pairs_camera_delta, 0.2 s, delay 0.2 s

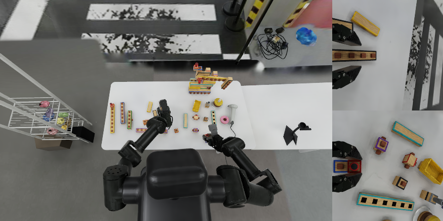R 318 201 1316, -12 -9 99, 96 -26 9, 30. L -30 -23 1377, -15 -38 91, 98 -20 7, 48. Camera 1337, -1 -37 -93

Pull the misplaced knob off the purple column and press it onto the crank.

R: position x=+0 y=+6 z=+3 rotation rx=-1.3 ry=+0.3 rz=-0.1 grip=-30 | L: position x=+0 y=+0 z=+0 rotation rx=+0.1 ry=+0.0 rz=+0.1 grip=+1
